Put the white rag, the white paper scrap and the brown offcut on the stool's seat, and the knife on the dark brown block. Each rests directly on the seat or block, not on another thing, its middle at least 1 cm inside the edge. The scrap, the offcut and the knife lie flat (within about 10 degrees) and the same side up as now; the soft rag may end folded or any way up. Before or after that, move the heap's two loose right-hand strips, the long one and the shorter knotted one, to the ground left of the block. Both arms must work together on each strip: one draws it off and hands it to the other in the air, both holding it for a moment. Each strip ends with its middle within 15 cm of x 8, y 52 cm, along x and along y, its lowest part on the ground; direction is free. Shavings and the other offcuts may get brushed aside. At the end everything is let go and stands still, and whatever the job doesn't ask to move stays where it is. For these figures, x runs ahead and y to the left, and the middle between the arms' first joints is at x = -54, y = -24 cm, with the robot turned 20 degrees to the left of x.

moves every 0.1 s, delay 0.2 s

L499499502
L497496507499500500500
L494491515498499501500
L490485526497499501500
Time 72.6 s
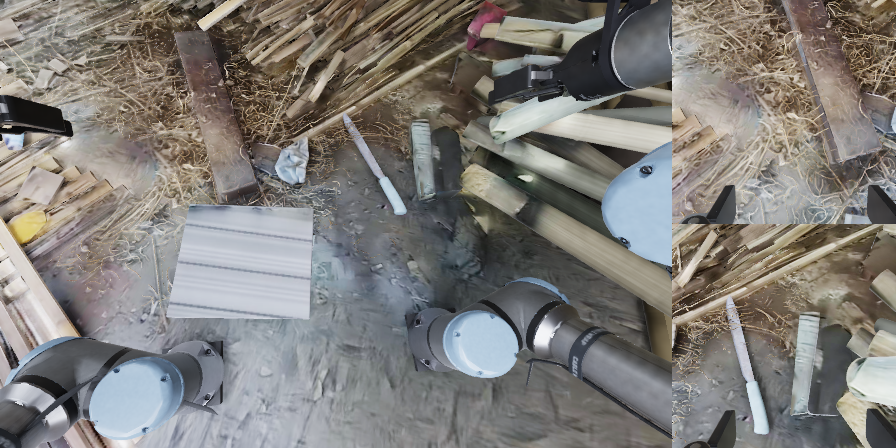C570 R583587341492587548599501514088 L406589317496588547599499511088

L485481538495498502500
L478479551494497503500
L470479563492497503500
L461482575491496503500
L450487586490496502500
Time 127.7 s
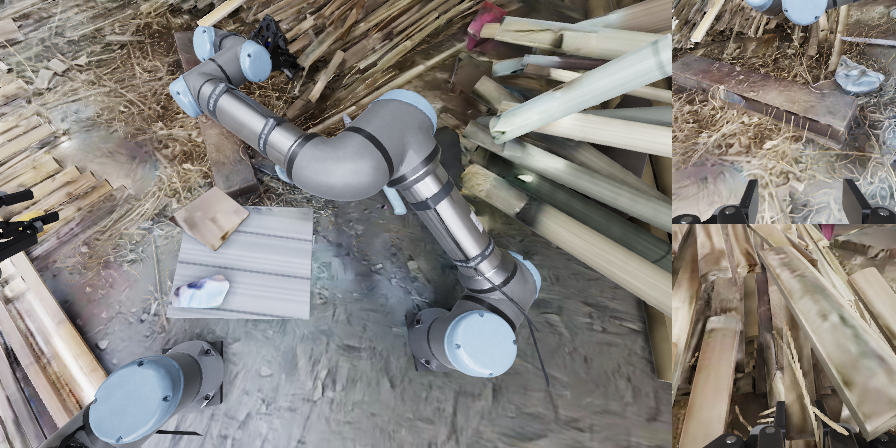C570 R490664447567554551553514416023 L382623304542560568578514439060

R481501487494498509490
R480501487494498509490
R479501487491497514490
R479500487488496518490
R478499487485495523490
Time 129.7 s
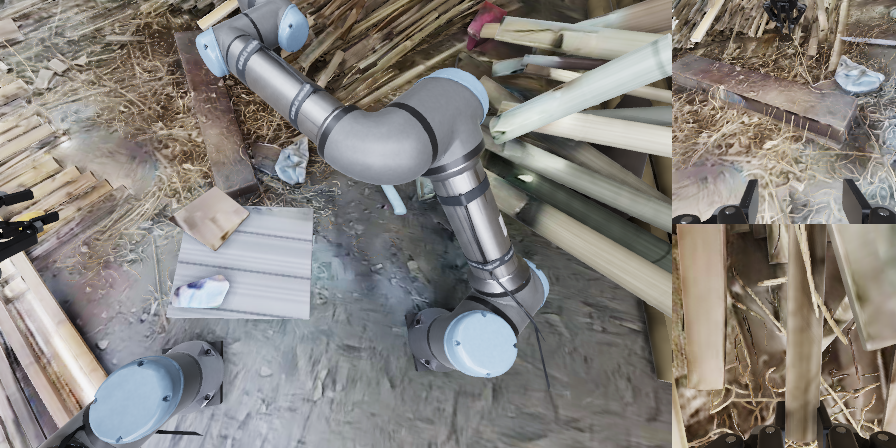C570 R471667435506598519557513419023 L382623304542560568578514439060

R492496496494498510490
R493496497495498509490
R494496497496498507490
R495496498496499506490
R495497498497499506490
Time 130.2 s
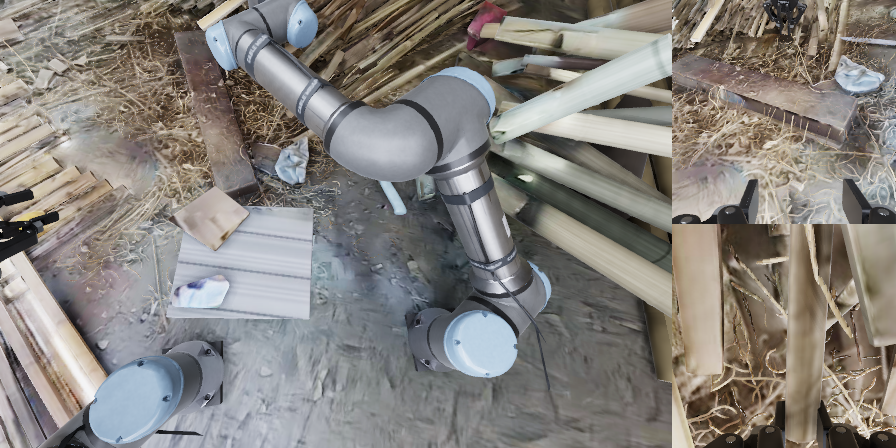C570 R469666433496599513557513419023 L382623304542560568578514439060

R495497498497499506490
R496499498497499505490
R496499498496499505490
R496499497496499505490
R496499498496499505490
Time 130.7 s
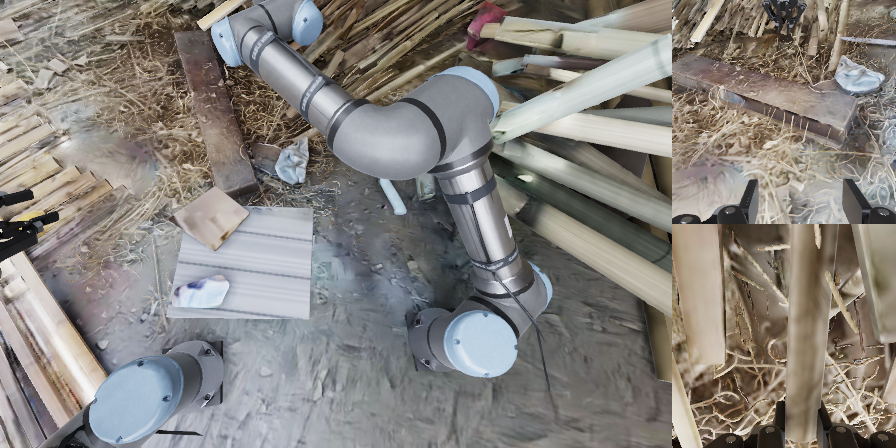C570 R468666433490599509557514419023 L382623304542560568578514439060

R496499497496499505490
R496499498497499505490
R496499498497498505490
R496499498497498505490
R497499498498499504490
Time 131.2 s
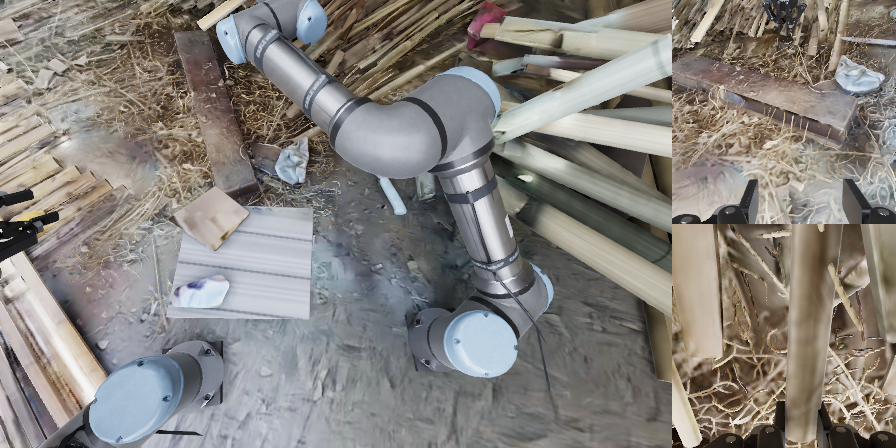C570 R467666432484599505557513419023 L382623304542560568578514439060

R498499499498499503490
R498499500
hold
hold
hold
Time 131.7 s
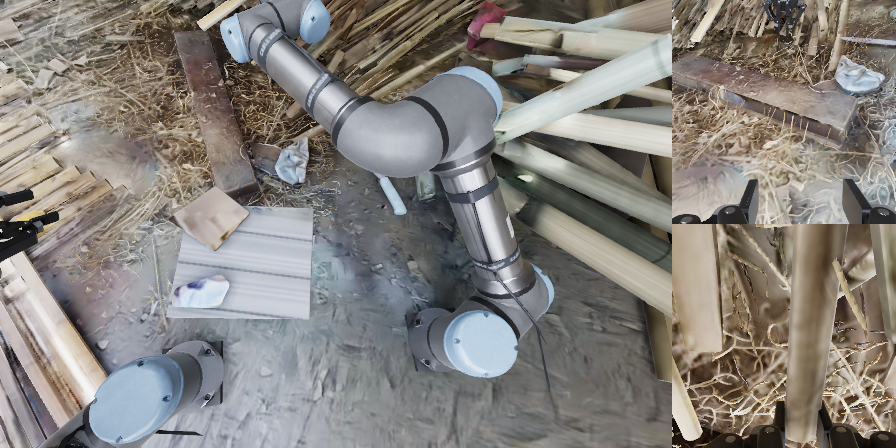C570 R466666432481598503558514420023 L382623304542560568578514439060

hold
hold
hold
R479504488499500500490
R427516456496498502490
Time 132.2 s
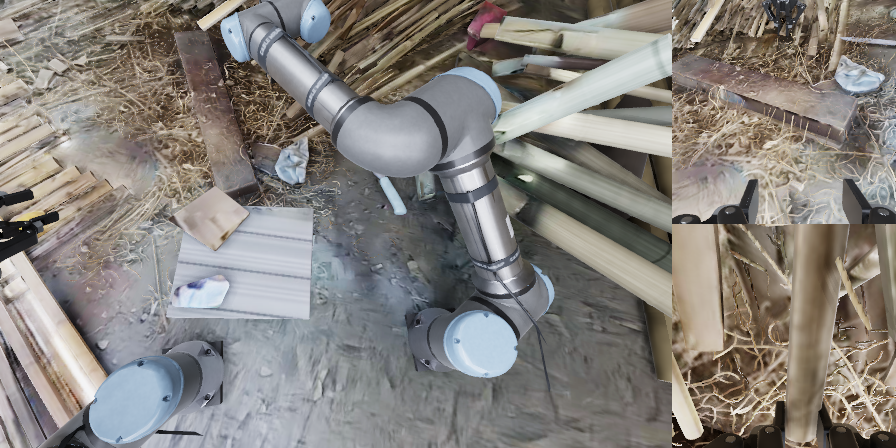C570 R466666432481598503558514420023 L382623304542560568578514439060

R364530408492496503490
R373528413492496503490
R400522429494497502490
R381528402492497502490
R410522423494498501490
R388529393491497501490
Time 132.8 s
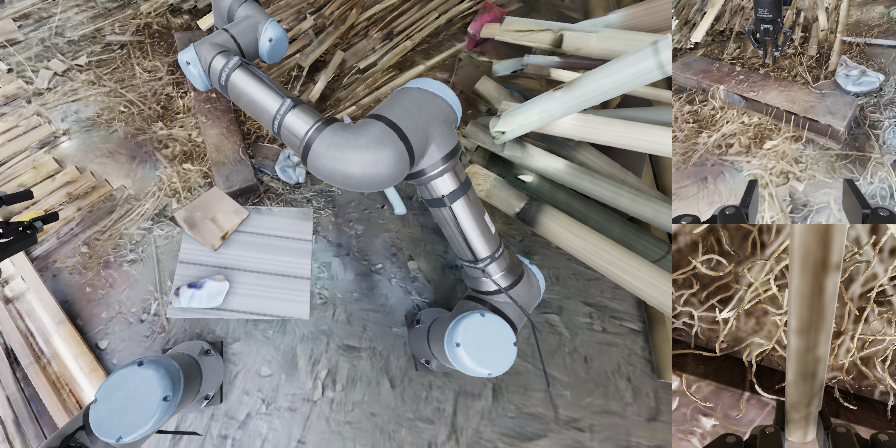C570 R434673411478598495560510421023 L382623304542560568578514439060

R414522415493497501490
R423521418493497500490
R448514441495498500490
R467509462497499500490
R481505478
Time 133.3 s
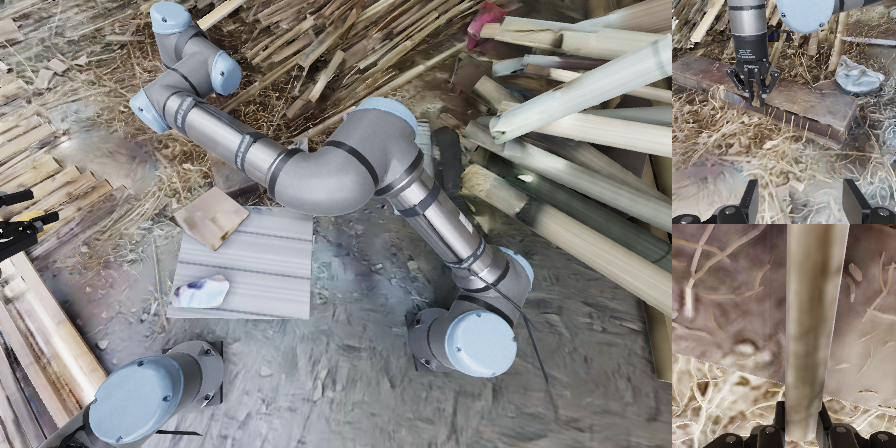C570 R407680385478597487563504422023 L382623304542560568578514439060

R491503489
R495502494
R497501497
R499501498
hold
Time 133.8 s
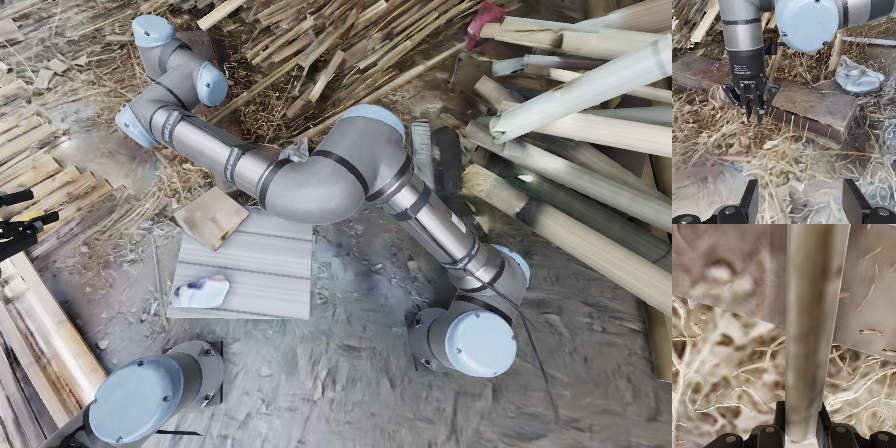C570 R402681380478596486563503422023 L382623304542560568578514439060

hold
hold
hold
R500498501
R500498501
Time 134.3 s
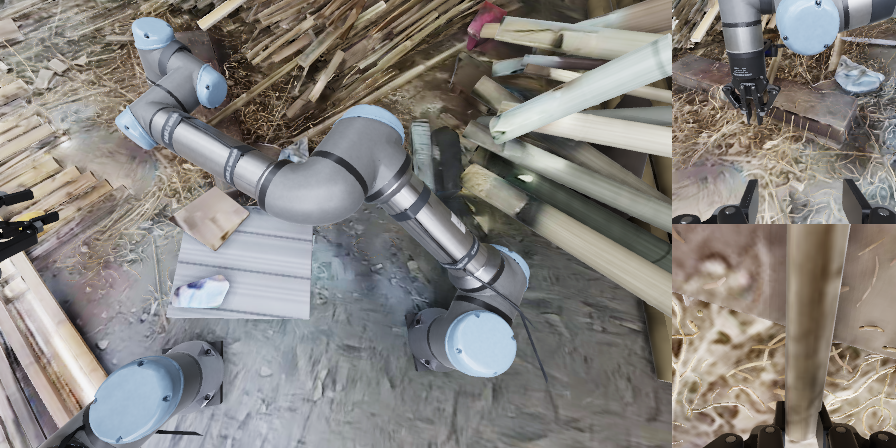C570 R402682379478597486563503422023 L382623304542560568578514439060

R500498501
R500498501
R500498501
R500492501500500500525
R500487501500500500525
R500482500500500500525
R500479500500500500525
R500479500500500500521
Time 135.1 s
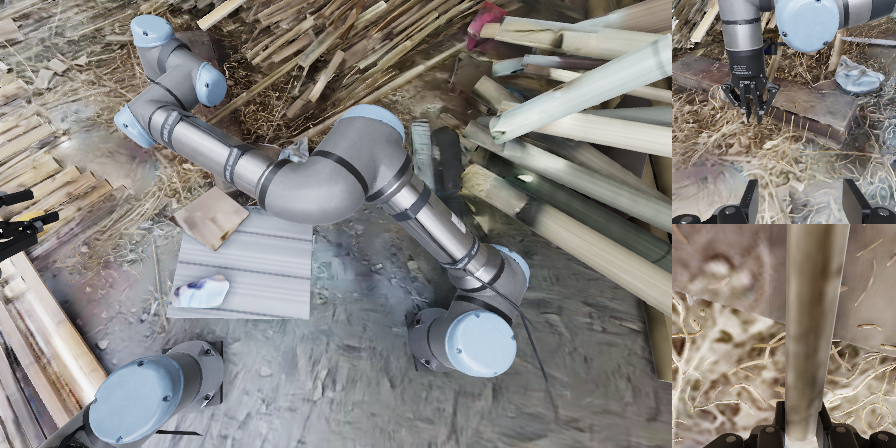C570 R402679380478596486563503422027 L382623304542560568578514439060

R500484500
R500490500
R500495500
hold
hold
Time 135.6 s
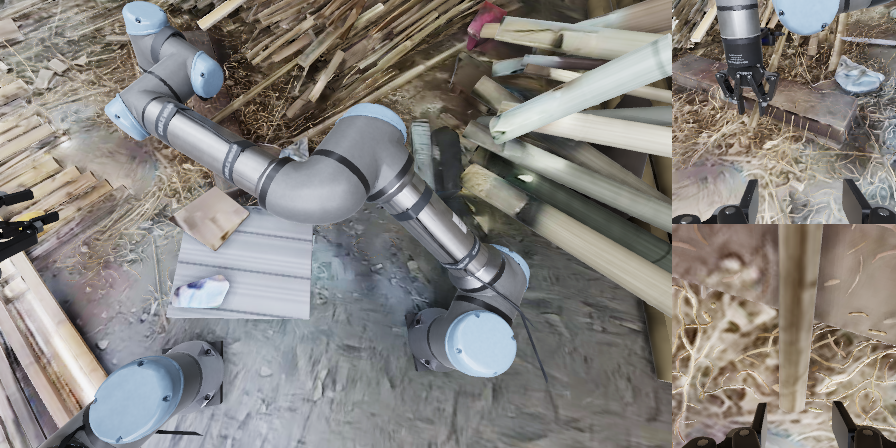C570 R402674380478596486563503422048 L382623304542560568578514439060

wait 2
R509500509502500499500
R532498536508500495500
R567494571516501490500
R608487608523501484500
R596488594520501486500
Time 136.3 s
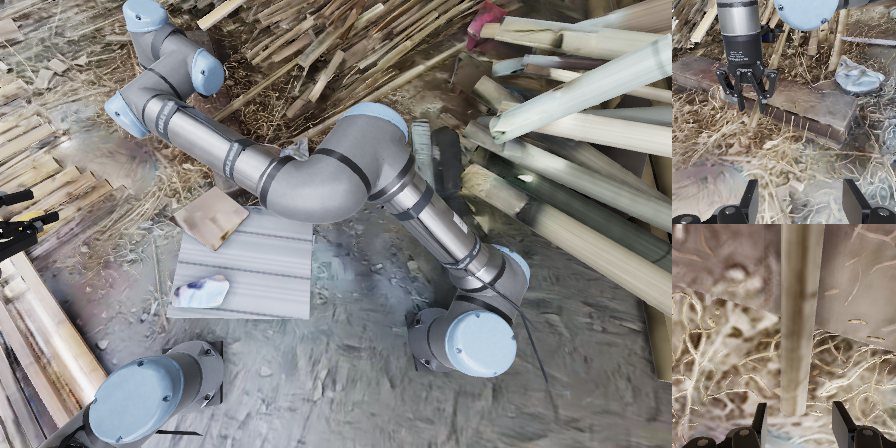C570 R406673384480597490563505422048 L382623304542560568578514439060

R574490570515500489500
R595483580517500486500
R623475594521501481500
R608477581518501483500
R583482560514501487500
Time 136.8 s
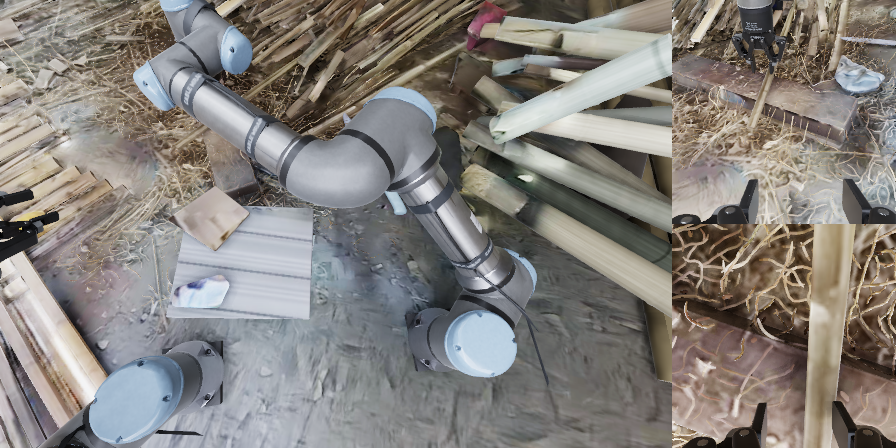C570 R434669411494599509564511424048 L382623304542560568578514439060

R594477561514501485500
R600474560514501484500
R595475555512501484500
R573480541509501488500
R546487525505500492500
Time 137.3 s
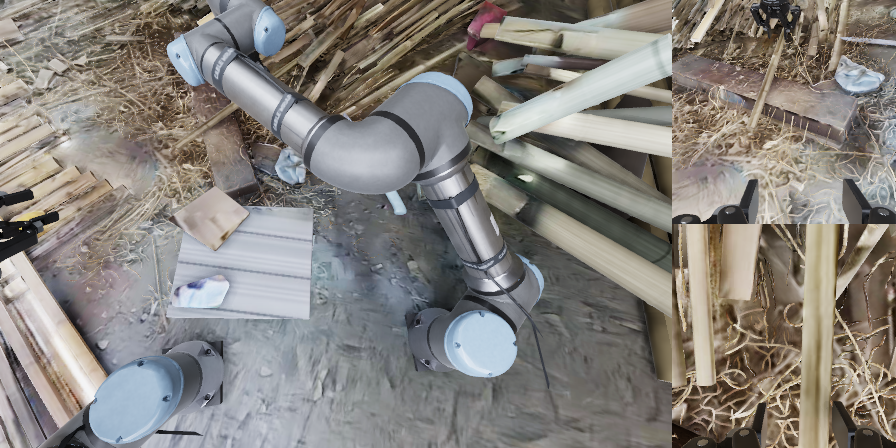C570 R467661434512596527565513425048 L382623304542560568578514439060

R525494513503500495500
R513498506
R506500502
R503500501
hold
